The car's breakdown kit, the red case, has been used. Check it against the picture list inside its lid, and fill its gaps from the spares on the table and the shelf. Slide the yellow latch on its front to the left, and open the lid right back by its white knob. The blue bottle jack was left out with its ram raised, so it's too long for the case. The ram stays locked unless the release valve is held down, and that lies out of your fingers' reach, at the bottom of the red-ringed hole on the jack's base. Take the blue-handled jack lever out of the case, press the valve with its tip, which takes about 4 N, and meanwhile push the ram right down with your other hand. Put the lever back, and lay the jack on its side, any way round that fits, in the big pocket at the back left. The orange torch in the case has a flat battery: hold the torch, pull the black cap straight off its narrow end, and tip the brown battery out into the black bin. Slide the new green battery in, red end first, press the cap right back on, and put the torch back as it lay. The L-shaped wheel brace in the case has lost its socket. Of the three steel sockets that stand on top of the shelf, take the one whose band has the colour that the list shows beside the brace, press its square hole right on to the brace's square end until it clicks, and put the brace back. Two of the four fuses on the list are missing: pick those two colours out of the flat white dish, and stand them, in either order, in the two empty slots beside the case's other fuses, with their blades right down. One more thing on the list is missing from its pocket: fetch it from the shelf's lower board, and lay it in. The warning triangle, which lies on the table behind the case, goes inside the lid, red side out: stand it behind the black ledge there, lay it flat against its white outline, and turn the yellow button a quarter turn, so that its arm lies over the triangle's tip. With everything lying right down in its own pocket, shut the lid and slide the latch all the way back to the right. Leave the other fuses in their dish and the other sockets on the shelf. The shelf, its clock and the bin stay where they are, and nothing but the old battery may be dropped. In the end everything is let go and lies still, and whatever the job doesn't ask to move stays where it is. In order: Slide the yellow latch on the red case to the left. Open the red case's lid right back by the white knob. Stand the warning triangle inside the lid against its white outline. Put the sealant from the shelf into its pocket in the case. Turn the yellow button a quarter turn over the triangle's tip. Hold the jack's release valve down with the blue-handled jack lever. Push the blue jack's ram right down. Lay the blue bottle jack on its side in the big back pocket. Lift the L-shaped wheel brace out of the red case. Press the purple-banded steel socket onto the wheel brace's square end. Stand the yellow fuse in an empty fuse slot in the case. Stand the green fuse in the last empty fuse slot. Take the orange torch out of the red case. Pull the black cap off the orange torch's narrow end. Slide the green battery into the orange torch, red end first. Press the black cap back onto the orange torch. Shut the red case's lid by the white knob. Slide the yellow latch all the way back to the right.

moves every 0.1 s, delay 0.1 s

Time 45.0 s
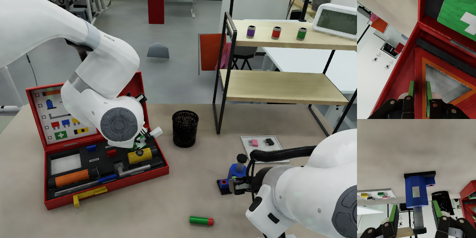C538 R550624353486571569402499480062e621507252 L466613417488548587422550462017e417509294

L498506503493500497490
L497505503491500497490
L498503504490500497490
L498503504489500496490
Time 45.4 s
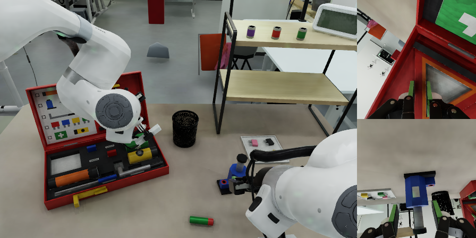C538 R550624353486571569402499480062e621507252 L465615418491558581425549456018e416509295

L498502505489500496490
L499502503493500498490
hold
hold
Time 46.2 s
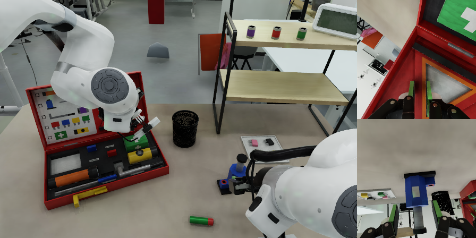C538 R550624353486571569402499480062e621507252 L464616420493566575426547452017e415510297

L500500499500500500513
L500500499500500500513
L500499499500500500506
L505495489
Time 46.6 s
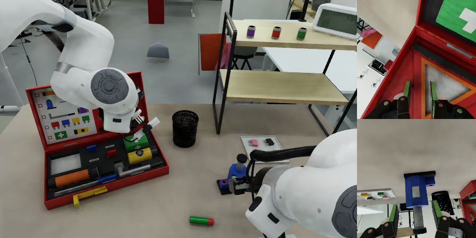C538 R550624353486571569402499480062e621507252 L464616420493566575427547451030e415509295

L509491478
L506484478503496496500
L498481486506492493500
L492480497508489490500
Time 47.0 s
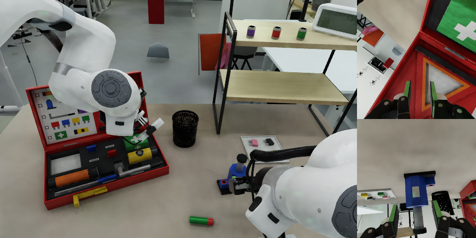C538 R550624353486571569402499480062e621507252 L467612413492564576431552450030e416507289

L491481499509488489500
L492479501510487489500
L492480500510487488500
L492480500510487488490
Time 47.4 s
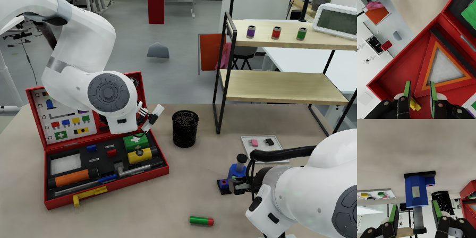C538 R550624353486571569402499480062e621507252 L463602413487554583453570446030e416506282

L491479500509488489490
L494486500509488489492
L497492499509487488500
L499498499510487489500
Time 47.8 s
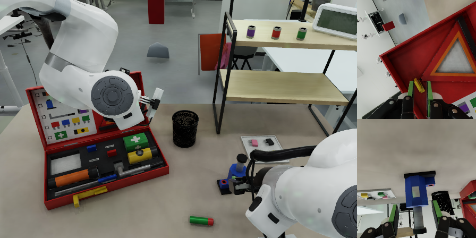C538 R550624353486571569402499480062e621507252 L459596413479546586477584450019e417505279

L500498500510487489500
L500498500509487488500
L500498501509488488500
L500497501509488489500
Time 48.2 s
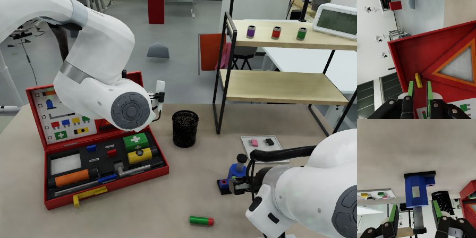C538 R550624353486571569402499480062e621507252 L459595413471539587498591459019e418505280

L500498500509487489500
L501499500505492493500
L502499500502498498500
hold
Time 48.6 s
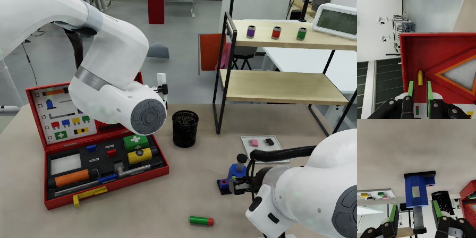C538 R550624353486571569402499480062e621507252 L459595413463534587514594469019e419506283

hold
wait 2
L497502506
L495504511
L496506513
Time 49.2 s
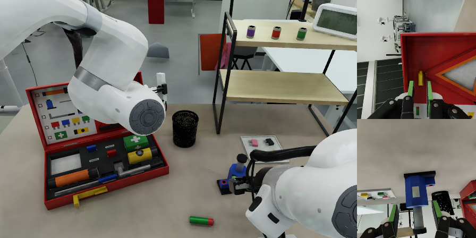C538 R550624353486571569402499480062e621507252 L457595415463534587513594469019e419506284

L499504511499500500500
L499502508
L498502508
L498503508
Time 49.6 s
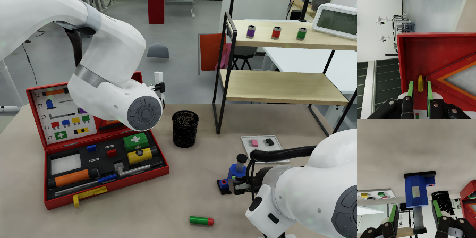C538 R550624353486571569402499480062e621507252 L456597418463534586514594469019e418507287

L499503508
L499501505
L500501503
L501501502
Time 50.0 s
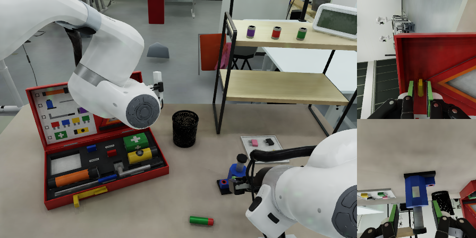C538 R550624353486571569402499480062e621507252 L456597420463534586513594468019e418507289

L501501502500500500480
L501501502500499500480
L500500502500499501482
L500500501500500501491
